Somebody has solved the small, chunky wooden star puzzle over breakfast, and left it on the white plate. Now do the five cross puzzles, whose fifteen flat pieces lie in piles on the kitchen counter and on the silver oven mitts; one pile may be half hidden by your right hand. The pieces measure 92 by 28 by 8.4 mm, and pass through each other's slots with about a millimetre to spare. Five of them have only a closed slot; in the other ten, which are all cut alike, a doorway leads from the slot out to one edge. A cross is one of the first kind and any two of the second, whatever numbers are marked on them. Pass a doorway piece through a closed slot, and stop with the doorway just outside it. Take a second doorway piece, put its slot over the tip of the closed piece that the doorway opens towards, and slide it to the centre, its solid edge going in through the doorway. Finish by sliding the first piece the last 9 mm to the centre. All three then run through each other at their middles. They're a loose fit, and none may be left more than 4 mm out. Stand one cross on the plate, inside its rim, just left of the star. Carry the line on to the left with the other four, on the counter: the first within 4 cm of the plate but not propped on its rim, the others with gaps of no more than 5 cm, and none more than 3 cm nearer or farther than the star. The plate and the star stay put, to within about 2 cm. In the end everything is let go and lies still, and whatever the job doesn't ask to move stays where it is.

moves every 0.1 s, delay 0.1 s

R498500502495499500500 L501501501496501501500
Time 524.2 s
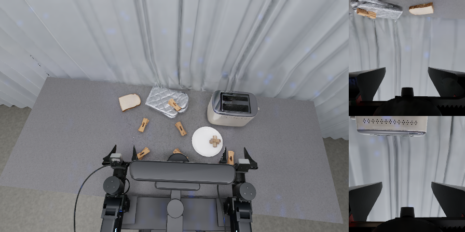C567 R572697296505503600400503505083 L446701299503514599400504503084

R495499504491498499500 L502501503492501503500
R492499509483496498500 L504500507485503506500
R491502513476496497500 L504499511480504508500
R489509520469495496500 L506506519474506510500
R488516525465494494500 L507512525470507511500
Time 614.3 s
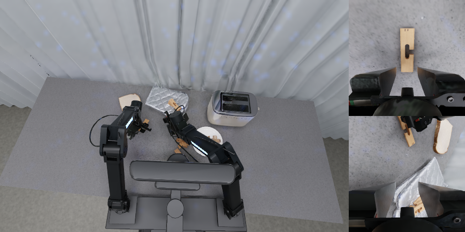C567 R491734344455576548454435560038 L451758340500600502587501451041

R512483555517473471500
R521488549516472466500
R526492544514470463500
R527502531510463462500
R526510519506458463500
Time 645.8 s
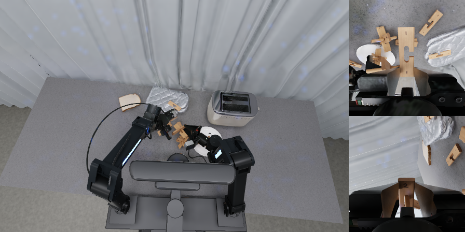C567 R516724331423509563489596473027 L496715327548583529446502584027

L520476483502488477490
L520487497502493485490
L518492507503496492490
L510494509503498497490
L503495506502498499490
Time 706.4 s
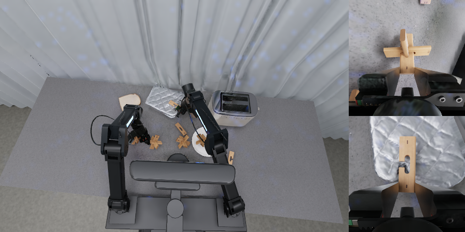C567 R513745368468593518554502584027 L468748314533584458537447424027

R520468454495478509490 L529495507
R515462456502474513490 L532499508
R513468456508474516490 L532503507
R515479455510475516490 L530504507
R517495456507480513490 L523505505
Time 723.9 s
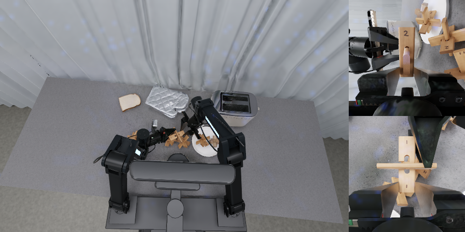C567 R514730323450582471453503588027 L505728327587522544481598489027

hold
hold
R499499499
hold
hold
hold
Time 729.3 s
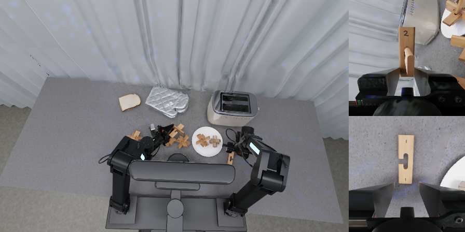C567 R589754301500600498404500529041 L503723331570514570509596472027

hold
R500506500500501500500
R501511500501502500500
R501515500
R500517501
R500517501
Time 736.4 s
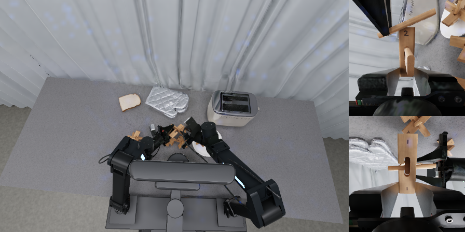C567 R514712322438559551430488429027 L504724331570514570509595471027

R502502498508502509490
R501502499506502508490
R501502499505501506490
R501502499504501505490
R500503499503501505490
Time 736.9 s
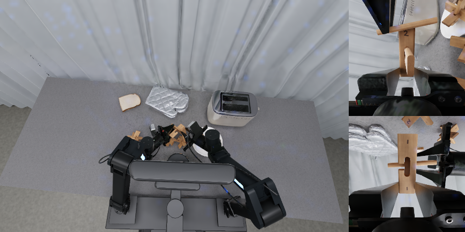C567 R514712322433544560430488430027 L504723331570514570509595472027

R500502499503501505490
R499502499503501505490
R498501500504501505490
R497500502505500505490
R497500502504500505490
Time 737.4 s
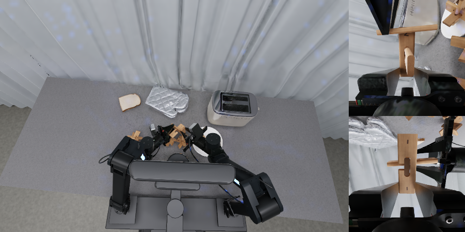C567 R513712322431534564429488430027 L504723331570514570509596472027

R498499501504500505490
R499500500502500503490
hold
hold
hold
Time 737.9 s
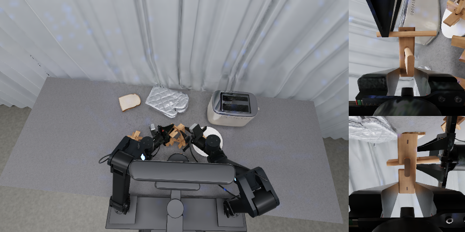C567 R513712323430529565429487430027 L504723331570513570510596472027

R497501502
R495502504501500501490
R493503506
R493502507
R494502507
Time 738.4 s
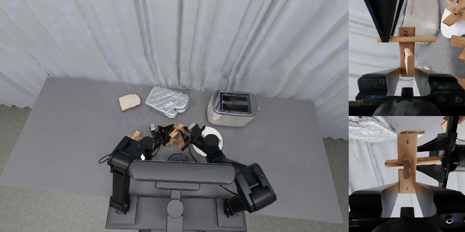C567 R511713325430528565430487430027 L503723331570514570509595472027

R495501506
R495501505
R495502506
R494502506
R494502506
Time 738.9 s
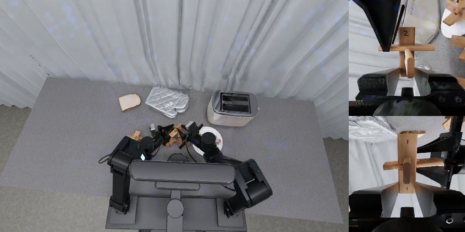C567 R508713327429528565430487430027 L503723331570514570509596472027

R497501504
R497501504
R496502505
R496502504
R498501503
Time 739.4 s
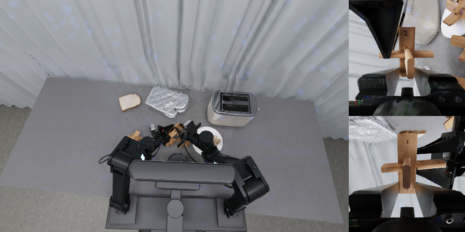C567 R506714329429528565430487430027 L503723331570514570509596472027

hold
hold
hold
R500501501500500500516
R500500500500500500516
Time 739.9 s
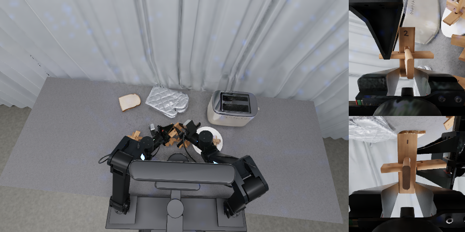C567 R506714329429527565430487430029 L503723332570514570509596472027

R501500500500500500510
R502502499
R504501496
R506500495
R510498492
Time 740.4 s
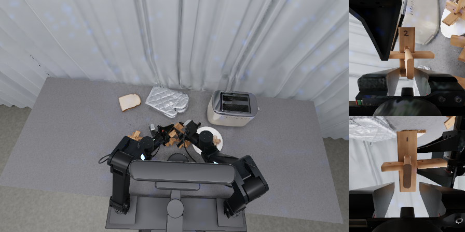C567 R506714329429527565430487430041 L503723331570514570509595472027

R513497489
R517495483 L498503504497499501490
R521494480 L496506507493497501490
R517496483 L492511511487494501490
R512498486498499500500 L488516514482491501490
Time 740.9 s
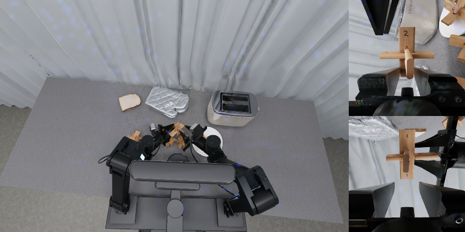C567 R514710323430526567429487431041 L503725333569518570508594467027

R506501491 L482520515478488502490
R502502495 L478523513475486502490
R501503497 L475523509474485503490
R500503497 L473523504473485503490
R500502497 L472520498473484504490
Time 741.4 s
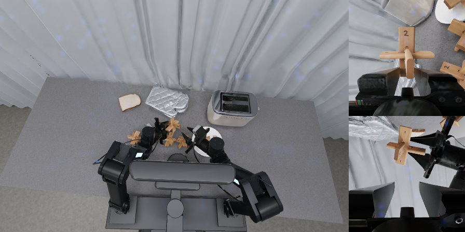C567 R516710321430527566429486431041 L495732339554545571513579440027

R500502497 L470518494474483504490
R500501498 L469516489475483505490
L467514485475483506490
L466510479475483506490
L465508475475482507490
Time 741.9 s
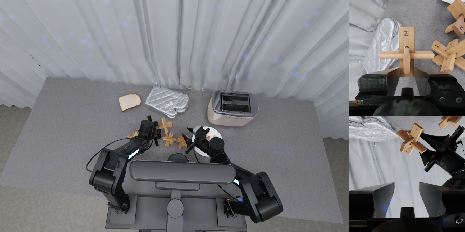C567 R516710320430527565430486430041 L482738336533574559525553419027

L466507471476483508490
L466506468477483508490
L471510471482486507490
L477514475485489506490
L486515484491493504490
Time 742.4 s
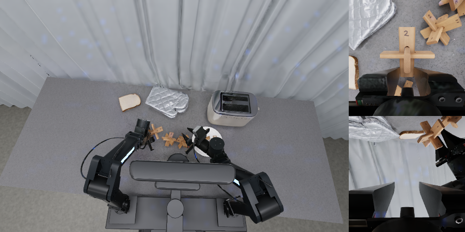C567 R516710320430527565430486430041 L469740325513592538539530413027

L491514490495495503490
L494508496497497502490
L496503499499498501490
L496501499
L497501498
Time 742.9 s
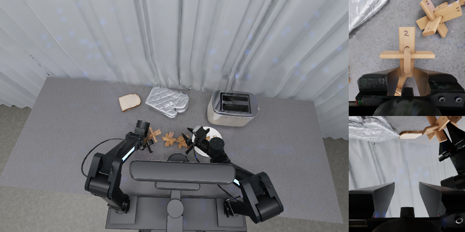C567 R516710320430527565430486430041 L466744322509594533542527413027

L497501498
L497501498
L497501498
L498500499
hold
hold
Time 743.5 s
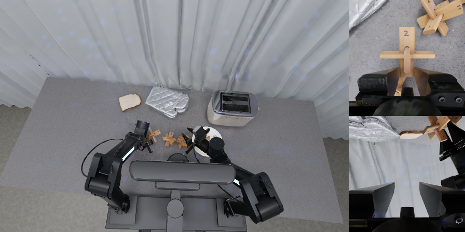C567 R516710320430527565430486430041 L466744322508594533542527413027

hold
hold
R503494498 L500503501502499502490
R507488495 L500506502503498503490
R510482491 L501510503508495504490
R512481488 L502512504511494504490
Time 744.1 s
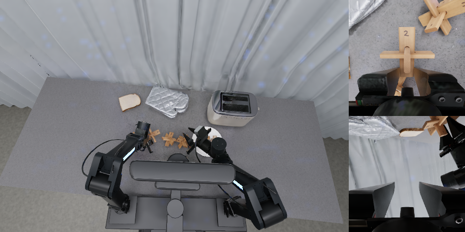C567 R518706319430527566429486431041 L465746322505593536544530415027

R510486489 L502512505515491505490
R507492492 L501510506519490505490
R504498495 L500505504521489503490
R501500498 L500500503521488502490
L500499502518490500490
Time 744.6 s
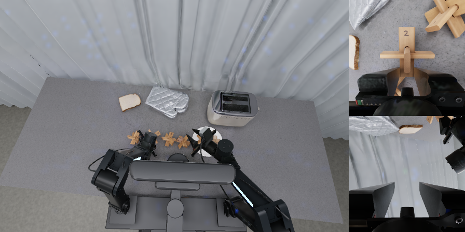C567 R521700315430527566430485431041 L465752322492582557551552432027

L499501500515492499490
L499505501510495499490
L500508501507496499490
L501508501504498499490
L500507501
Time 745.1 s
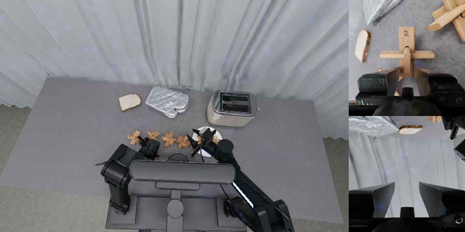C567 R521701315430527566430485430041 L465755321486572568558562447027

L500505501
L500505500
L500503500
hold
L500501500500501500514
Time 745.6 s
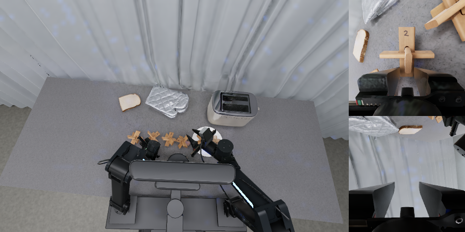C567 R521701315429527565430486430041 L465757321486571569558562448027

L500501499500501500512
L501500498500501500508
L501500498
L501498497
L501495495
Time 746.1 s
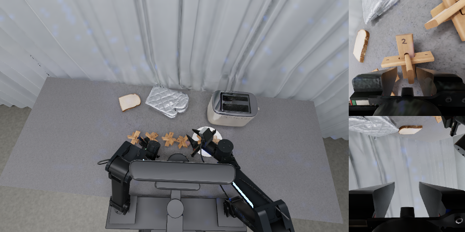C567 R521701315429527565430485430041 L465757321486571569558562448037

L501492491
L501491489
L502488486
L503486484
L499479481499497501500
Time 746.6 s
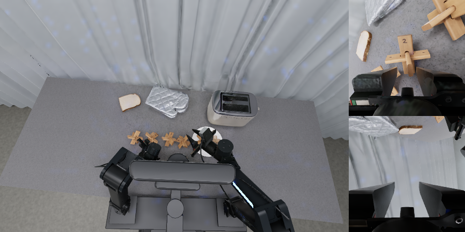C567 R521701315429527565430485430041 L467752317487570570558563448037

L494474479499495501500
L476471484499489501500
L459471489498483502500
L457475491498483502500
L463480490498486502500
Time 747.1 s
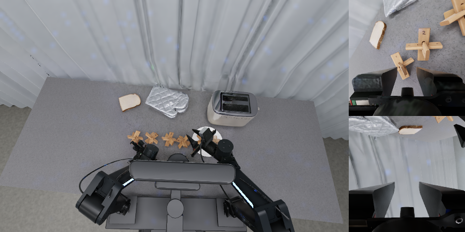C567 R521701315430527565430485430041 L458737312477570568565563458037

L475487491498490501500
L483490493499493501500
L491495496499496500500
L496498498
hold
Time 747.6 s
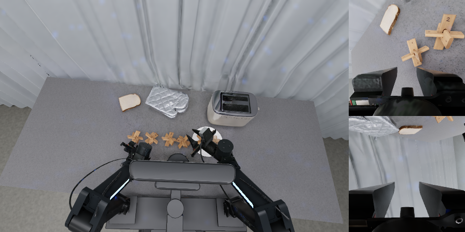C567 R521701315430527565430486430041 L449732309467570563569564465037

hold
hold
hold
hold
hold
hold
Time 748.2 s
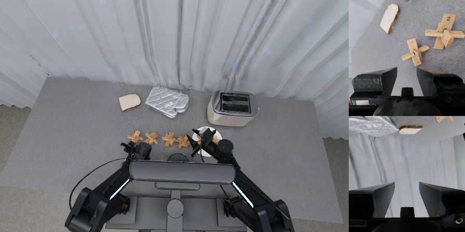C567 R521701315430527566430486430041 L448732309467570563569563466037

hold
hold
hold
hold
hold
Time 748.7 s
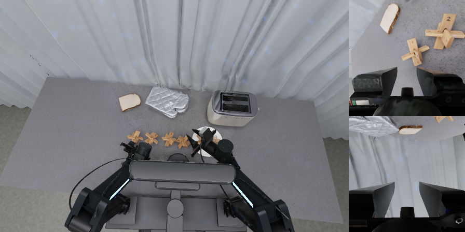C567 R521701315430527566430486430041 L448732309467570563569563466037

hold
hold
hold
hold
hold
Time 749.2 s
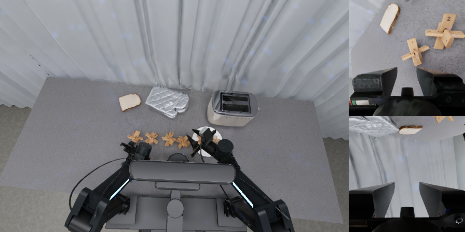C567 R521701315430527566430486430041 L448732309467570563569563466037

done
